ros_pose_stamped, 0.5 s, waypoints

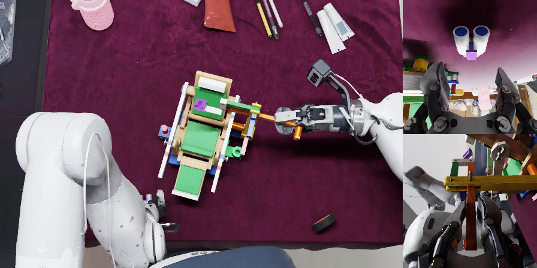R 427 -136 215, -3 100 -1, -1 -1 -100, 15. L 262 161 58, 43 6 -90, -13 99 1, 76. Camera 118 21 1326, 24 0 -97, 2 -100 0
right_pose: {position: {x: 0.4271, y: -0.1362, z: 0.2148}, orientation: {x: -0.711, y: -0.009, z: 0.013, w: 0.703}}
right_gripper: {position: 0.0146}
left_pose: {position: {x: 0.2622, y: 0.1609, z: 0.0580}, orientation: {x: -0.061, y: 0.973, z: 0.018, w: 0.220}}
left_gripper: {position: 0.0764}

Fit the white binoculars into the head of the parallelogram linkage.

right_pose: {position: {x: 0.4270, y: -0.1361, z: 0.2148}, orientation: {x: -0.711, y: -0.009, z: 0.013, w: 0.703}}
right_gripper: {position: 0.0000}
left_pose: {position: {x: 0.2551, y: 0.1604, z: 0.0135}, orientation: {x: -0.058, y: 0.974, z: 0.013, w: 0.220}}
left_gripper: {position: 0.0768}
